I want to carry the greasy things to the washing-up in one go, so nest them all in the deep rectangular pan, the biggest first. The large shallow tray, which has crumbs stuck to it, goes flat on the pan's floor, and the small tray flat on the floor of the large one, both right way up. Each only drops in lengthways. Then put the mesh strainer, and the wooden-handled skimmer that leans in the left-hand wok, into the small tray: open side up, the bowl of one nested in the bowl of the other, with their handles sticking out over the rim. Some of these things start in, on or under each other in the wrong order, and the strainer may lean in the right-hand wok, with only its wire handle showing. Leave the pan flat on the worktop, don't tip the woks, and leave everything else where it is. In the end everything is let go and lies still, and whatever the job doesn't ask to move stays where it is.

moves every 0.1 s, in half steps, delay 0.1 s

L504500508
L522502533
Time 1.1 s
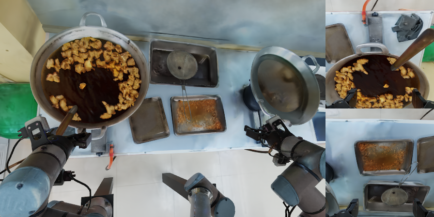C571 R642669274498588548400500496088 L459669267500588547400501498088

L546504571
L583510617500502500500
L624520663
L670536700498504500500
L646534666
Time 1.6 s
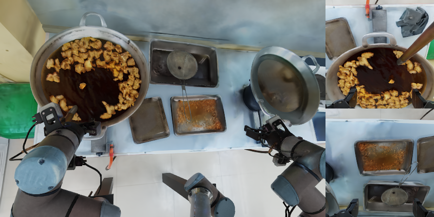C571 R642669274498588548400500496088 L470670282500588547400501498088

L683554683
L724580693500504500500
L688570655
L736600666502504502500
L679578619
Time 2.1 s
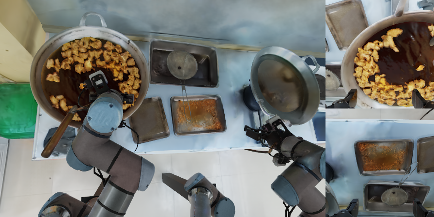C571 R642669274498588548400500496088 L498680309500589546400500500088

L732612630502504502500
L680590593
L735628602502504500500
L683602573
L737644576502504500500
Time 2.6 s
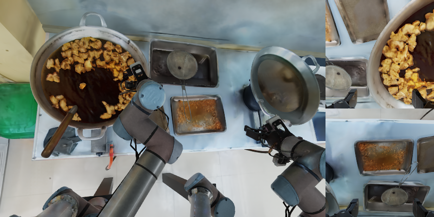C571 R642669274498588548400500496088 L529695326501588547400500502088

L684614553
L729654550502504500500
L676620533
L714658527504504500500
L663622516
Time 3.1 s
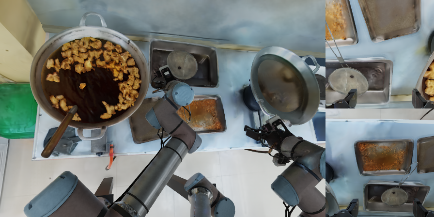C571 R642669274498588548400500496088 L559715333501588547400500504088

L693652506504504500500
L704670494504504500500
L664640490
L661646482504504500500
L639630478
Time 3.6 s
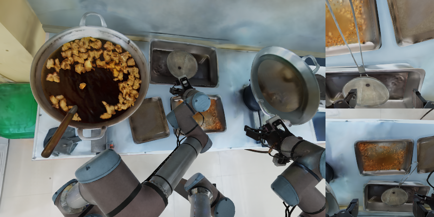C571 R642669274498588548400500496088 L586737334502587549400499506088

L613608479
L579576483
L549548489
L526526494
L514512497
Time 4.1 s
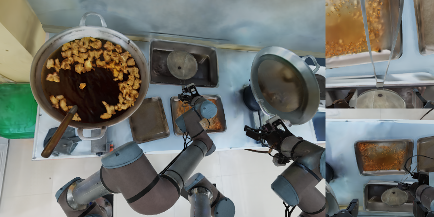C571 R642669274498588548400500496088 L599750331503587550400499506088

L508506500
L504502500
hold
hold
hold
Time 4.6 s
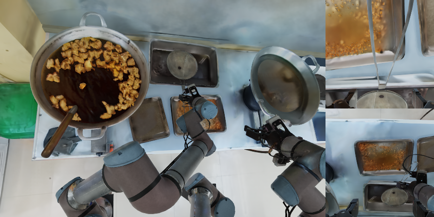C571 R642669274498588548400500496088 L600751331503587550400500507088

hold
L503538522
L506610562498500500500
L503650582
L500634574
L497598552
L496558530
L497530516
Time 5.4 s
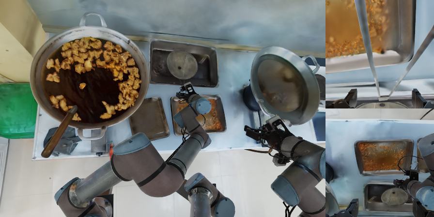C571 R642669274498588548400500496088 L601768341503587549400500507088

L496514508
L498506504
hold
hold
hold
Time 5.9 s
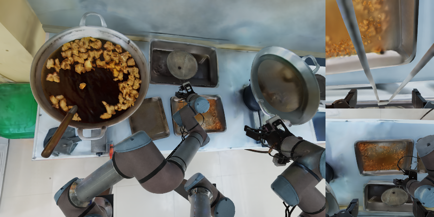C571 R642669274498588548400500496088 L601770342503587549400500507088

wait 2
L500498498500498500460
L500498498500498500460
L500498498500498500460
hold
L502498500500500498460
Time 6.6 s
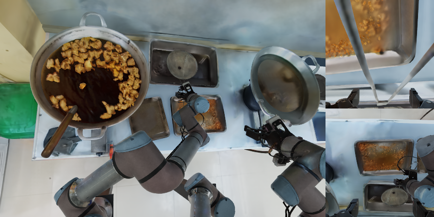C571 R642669274498588548400500496088 L600770342502587549400499506066

L502498500500500498460
L500500500500500500460
L500500500500500500460
L500500500500500500460
L500500500500500500465
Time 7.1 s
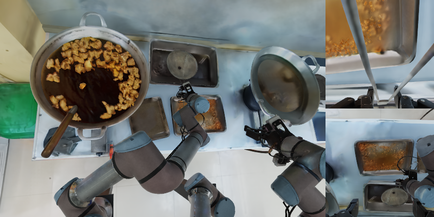C571 R642669274498588548400500496088 L601769341503587549400500506029

L500500500500500500471
L500500500500500500471
L500500500500500500471
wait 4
L500496500
L500492500
L500472500
L500452500
L500416502502500500490
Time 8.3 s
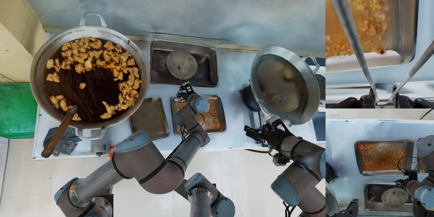C571 R642669274498588548400500496088 L600768341503587549400500506029

L500382502
L500360502506500500490
L500346502508500500490
L502366502506500500490
L502388502
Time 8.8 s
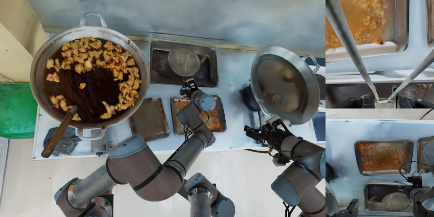C571 R642669274498588548400500496088 L600750342503586551400500506029

L502424500
L500452500
L500472500
L500484502
L502490502
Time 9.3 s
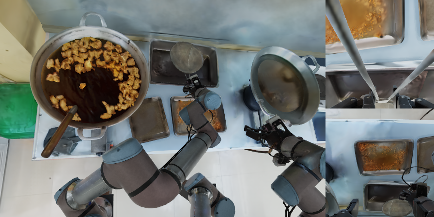C571 R642669274498588548400500496088 L600741341503586551400500506029

L502494502
L502496502
hold
hold
hold
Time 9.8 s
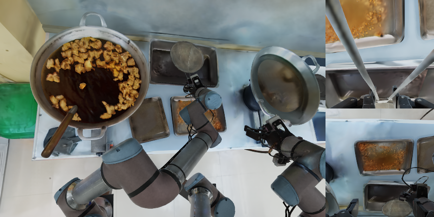C571 R642669274498588548400500496088 L601740342503586552400500505029

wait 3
L490490499
L468458498
L430408494500498500490
L383352485498494500490
L332300472498492500490
L354332475498492500490
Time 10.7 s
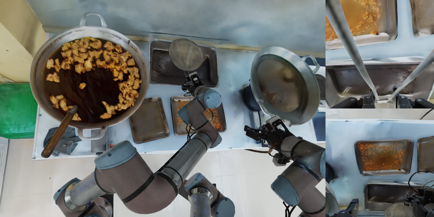C571 R642669274498588548400500496088 L592728341502586552400500504029

L317306457498490498490
L362358464498492498490
L318328441496490498490
L274304413496490498490
L309340423496492500490
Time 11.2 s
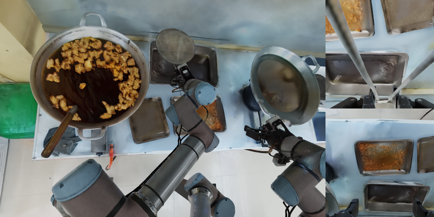C571 R642669274498588548400500496088 L567701335500586551400501500029

L271324394496490500490
L329376416498492500490
L295366386496490500490
L344404411498492498490
L311394381496490498490
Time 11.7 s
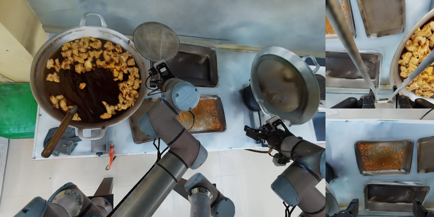C571 R642669274498588548400500496088 L540680322498587550400501496029

L289394356496490498490
L329418380496492498490
L320424365498492498490
L332438366498492500490
L344450371498492500490
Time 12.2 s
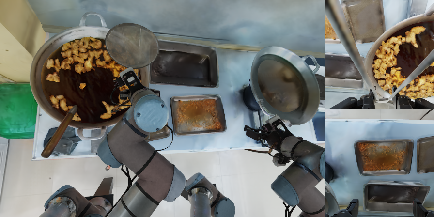C571 R642669274498588548400500496088 L513665304497588548400502491029

L375464393498494500490
L415478425
L449490455
L472496476
L487500489
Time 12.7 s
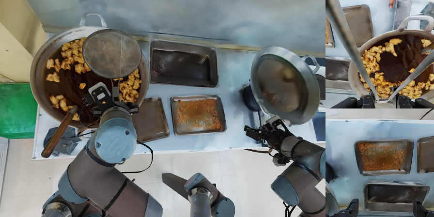C571 R642669274498588548400500496088 L496659289496588548401502488029

L494502494
L496502498
hold
hold
hold
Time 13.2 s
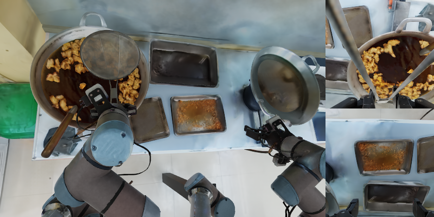C571 R642669274498588548400500496088 L495659289496588547401502488029

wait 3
R502506506
R505522520496500500500
R509550544490500501500
R510586574484500499500
R502626602478500497500
R488668629472498494500
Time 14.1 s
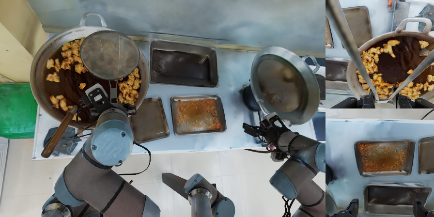C571 R643674279498589545400500496088 L495659289496588547401501488029

R461708649469498488500
R459674621475498489500
R431700624477500485500
R399726620479500481500
R411686593483500483500
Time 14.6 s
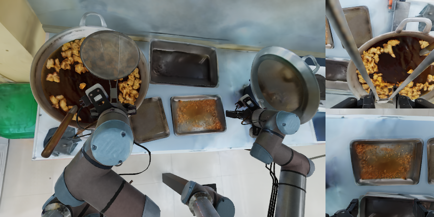C571 R637703300503595531400505495088 L495659289496588547401502488029

R381716587483500479500
R352738573486498475500
R375694552491498479500
R352716535492498474500
R339724514496498472500
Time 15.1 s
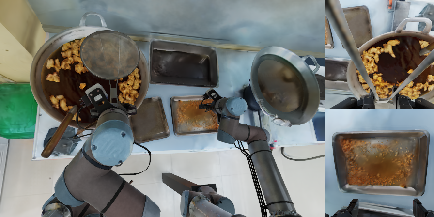C571 R619735312513596524401515494088 L495659289496588547401502488029

R370678504499498478500
R361686486501498476500
R364680470503496478500
R367674458505496478500
R381656453507496480500
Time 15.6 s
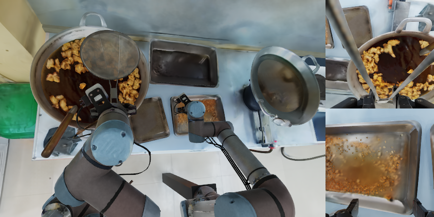C571 R600760312524594524404526493088 L495659289496588547401502488029

R409620457507496484500
R440580468505498490500
R465546480504498494500
R483524487
R492512492
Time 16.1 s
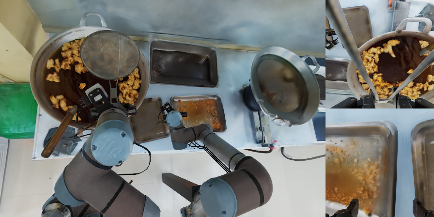C571 R587777306530591527406534492088 L495659289496588547401502488029

R498506496
R498504498
hold
hold
hold
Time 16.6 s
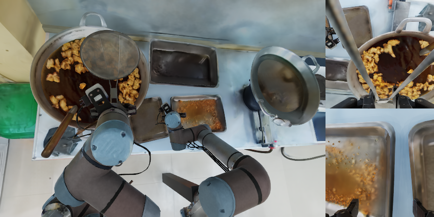C571 R586778306531591527406534492088 L495659289496588547401502488029

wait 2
R502506500500500500460
R502512500500500500460
R502524500500500500460
R502532500
R502536500500500500465
